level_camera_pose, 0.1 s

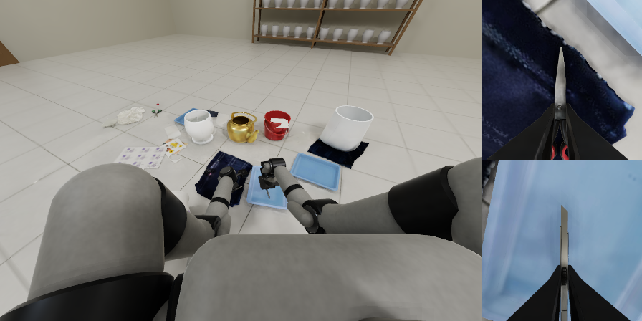R 137 703 479, -4 97 24, 99 0 16, 8. L -49 727 475, 16 98 9, 49 0 -87, 12. Base. Camera 749, 0 72 69, 100 0 0
R534676370496597524599500516008 L488682369516598509549500413012 B500500500

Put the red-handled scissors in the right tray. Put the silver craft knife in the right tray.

R534675370496597523599500517004 L488681368516598509550499413009
